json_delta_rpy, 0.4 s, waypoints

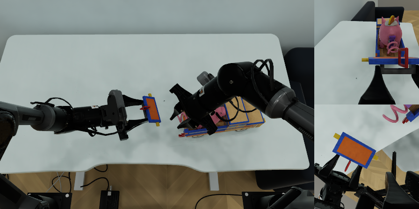R 216 -55 256, -7 44 -89, -69 -67 -28, 23. L 263 44 198, 27 -90 -35, -96 -25 -9, 50. Camera -3 6 854, 40 -1 -92, 0 -100 1

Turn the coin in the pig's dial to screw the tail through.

{"right": {"position": {"x": 8.8, "y": -11.8, "z": -2.5}, "rotation": {"roll": -2.6, "pitch": -5.7, "yaw": 11.8}, "grip": 0.22}, "left": {"position": {"x": 2.5, "y": -43.8, "z": -56.7}, "rotation": {"roll": -1.4, "pitch": 3.7, "yaw": -5.9}, "grip": 0.07}}
